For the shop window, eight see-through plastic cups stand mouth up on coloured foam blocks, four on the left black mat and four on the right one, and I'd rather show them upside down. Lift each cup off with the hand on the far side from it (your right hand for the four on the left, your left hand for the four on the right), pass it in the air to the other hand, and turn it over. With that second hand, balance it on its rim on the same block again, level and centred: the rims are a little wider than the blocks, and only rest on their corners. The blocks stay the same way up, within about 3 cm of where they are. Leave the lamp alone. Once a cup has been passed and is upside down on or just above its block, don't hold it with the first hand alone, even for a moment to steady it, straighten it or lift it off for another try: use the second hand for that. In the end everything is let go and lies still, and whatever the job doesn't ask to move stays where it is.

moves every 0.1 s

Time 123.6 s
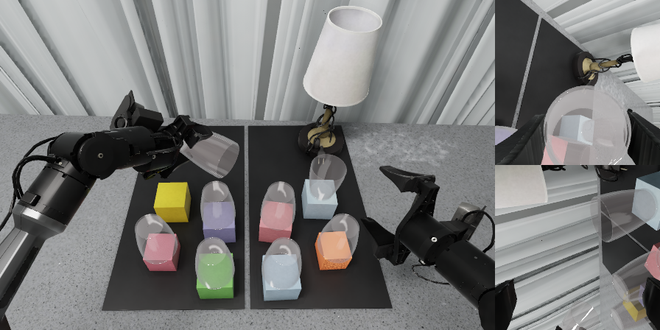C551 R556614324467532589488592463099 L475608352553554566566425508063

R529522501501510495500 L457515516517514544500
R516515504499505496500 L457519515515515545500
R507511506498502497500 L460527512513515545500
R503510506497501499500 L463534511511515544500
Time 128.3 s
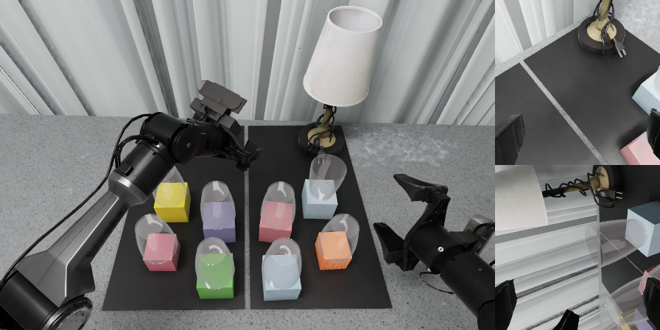C551 R562618324475532591490593465099 L499619362548566557576501435099

L580504485500521498500
L578506480501521498500
L570507476501520498500
L563507475501518497500
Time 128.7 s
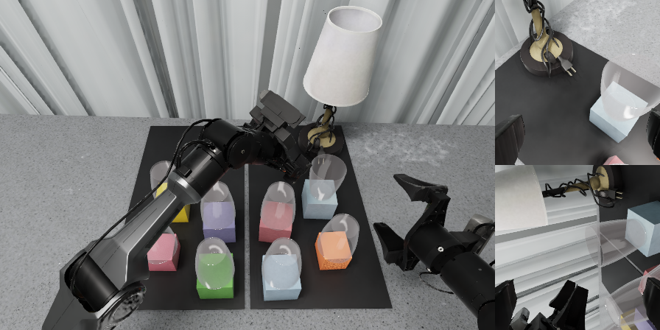C551 R562618324475532591490593465099 L525624358560565546559502420099

L549508478501514497500
L539508481500511497500
L523499487500507496500
L511489492501504495500
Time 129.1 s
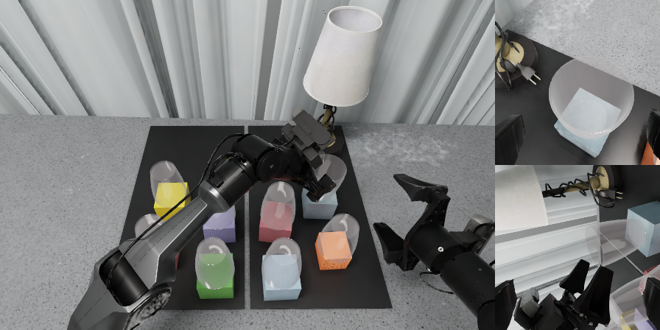C551 R562618324475532591490593465099 L537632354564567538550502413099

L504482494501502495500
L501480495501501495500
L500481494501501495500
L500482494501501496500
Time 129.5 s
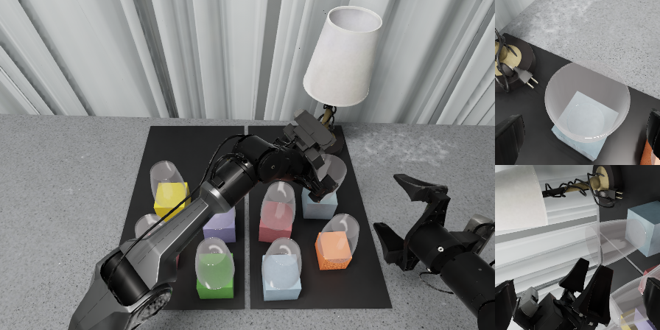C551 R562618324475532591490593465099 L538631354565566538549502413099

L500484495501501496500
L499487496
L499491497
L499496499
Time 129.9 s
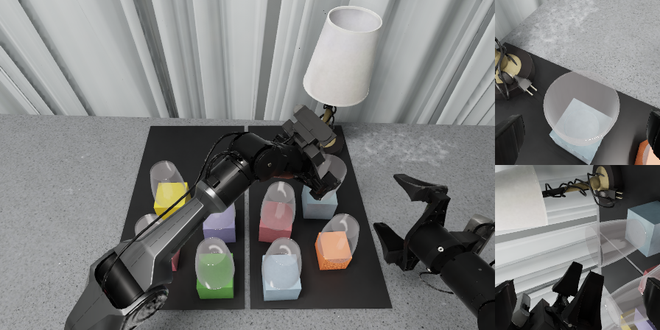C551 R562618324475532591490593465099 L538627353568563538549501413099

hold
L500504501
L500503501
L500502501
L500502501
L500502501
L500502501
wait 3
L506510504
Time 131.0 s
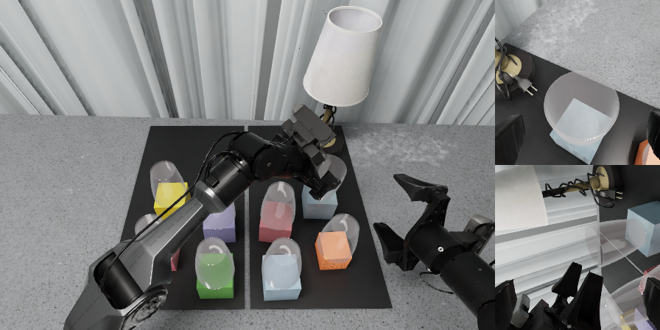C551 R562618324475532591490593465099 L538627353568563538549501413099

L512519508
L518526511500499501500
L522528512
L519521510
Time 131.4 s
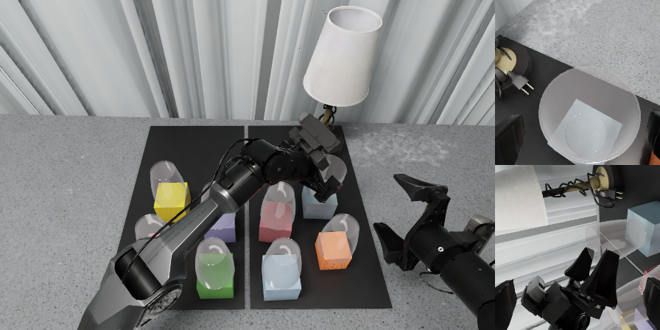C551 R562618324475532591490593465099 L543637357566565538549500413099

L516514507
L509504503
L504496501
L502492499
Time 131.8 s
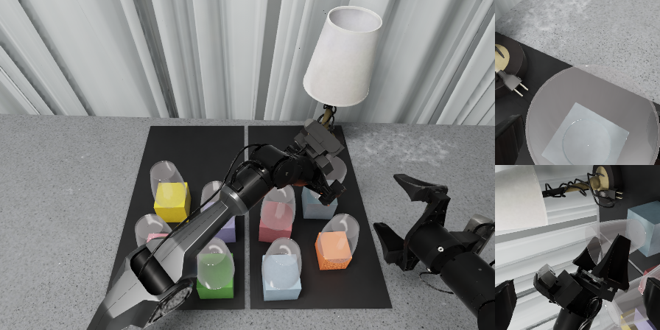C551 R562618324475532591490593465099 L545642358566565537549500413099

L502491499
L501491499
L501492498
L501494498
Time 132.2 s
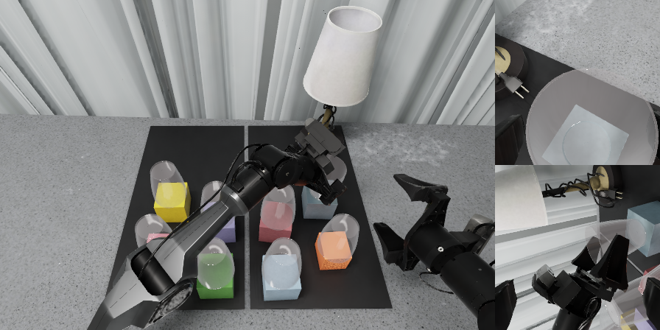C551 R562618324475532591490593465099 L546641358566565538549501413099

L501495499
L500495499
L499495500
L499497500
L499497500
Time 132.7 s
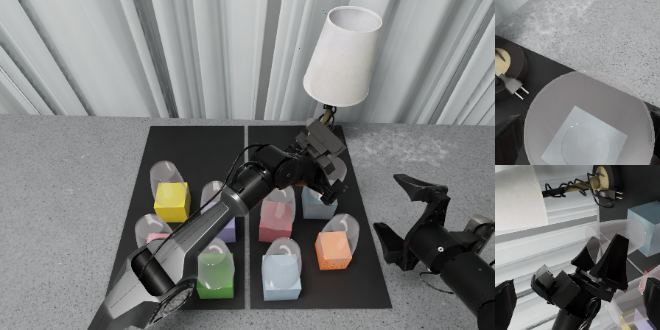C551 R562618324475532591490593465099 L546640358566564539550501413099

L499497500
hold
hold
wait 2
L500500500500500500494
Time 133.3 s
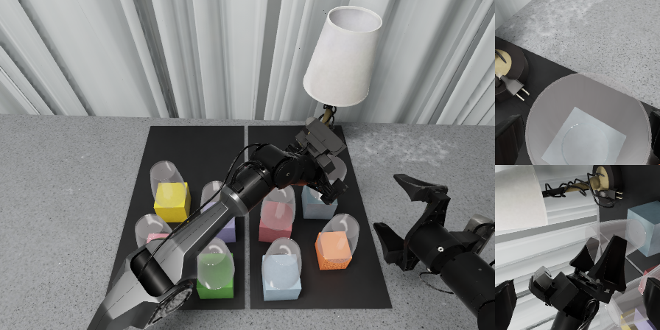C551 R562618324475532591490593465099 L546640358566564539550501413098

L500500500500501500494
L500500500500500500488
L501500500500501500488
L501500499500501500488
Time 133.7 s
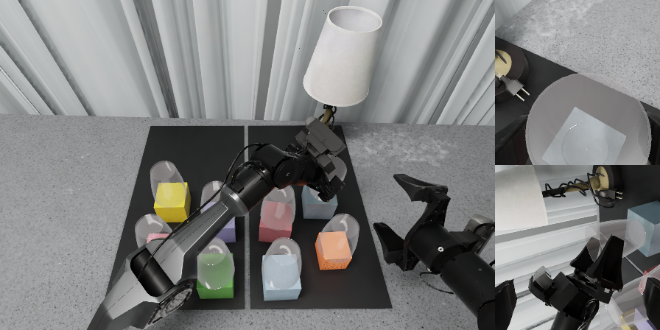C551 R562618324475532591490593465099 L546639358566564539550501413082

L500500499500500500488
L501492499499499496488
L500483500498497492488
R494496501500498501500 L497473500494492485494
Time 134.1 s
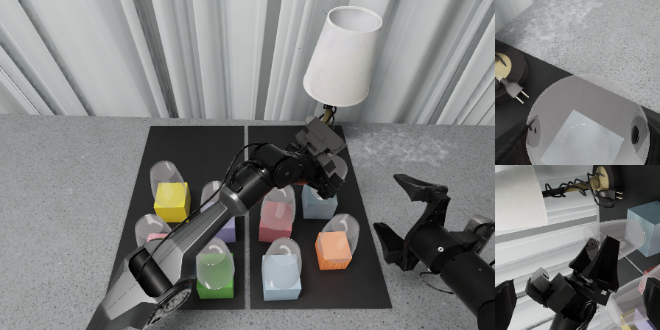C551 R562618324475532591490593465099 L546637357568562539550499414075

R488493502499496502500 L494465500490488480494
R481489503498493503500 L487461501484483476494
R477485503498492504500 L482459502479480474504
R472483503498490505500 L475462501474478472500
